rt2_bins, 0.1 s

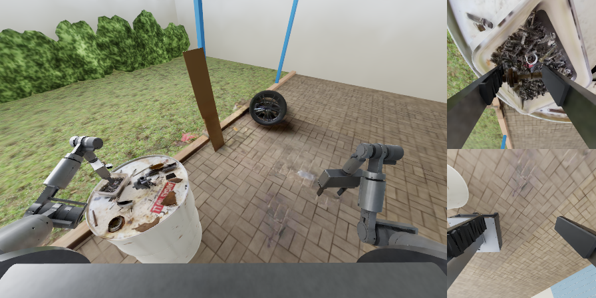R 467 -541 154, -1 -3 -100, 0 -100 3, 96. L 619 705 72, 0 0 -100, -65 -76 0, 51. Base. Camera 58 1 850, 73 0 -69, 0 -100 0

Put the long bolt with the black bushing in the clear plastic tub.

0 128 128 128 128 128 128 0 128 128 128 128 128 128 215 128 128 128
